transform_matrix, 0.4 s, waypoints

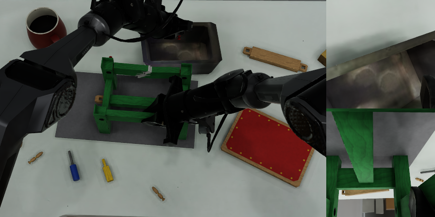R 335 60 89, 5 70 -71, -100 6 0, 14. L 541 2 114, 37 -54 -76, -32 -84 44, 6. Camera -23 23 955, 40 1 -92, 2 -100 0
right matrix: -0.044 -0.998 0.045 0.335 -0.708 0.063 0.704 0.060 -0.705 -0.001 -0.709 0.089; gripper: 0.014
left matrix: 0.875 -0.317 0.366 0.541 -0.079 -0.839 -0.539 0.002 0.478 0.442 -0.759 0.114; gripper: 0.006

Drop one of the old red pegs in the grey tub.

right matrix: -0.042 -0.998 0.044 0.335 -0.708 0.061 0.703 0.060 -0.704 -0.002 -0.710 0.089; gripper: 0.000
left matrix: 0.871 -0.316 0.376 0.545 -0.069 -0.838 -0.542 -0.003 0.486 0.446 -0.752 0.095; gripper: 0.000
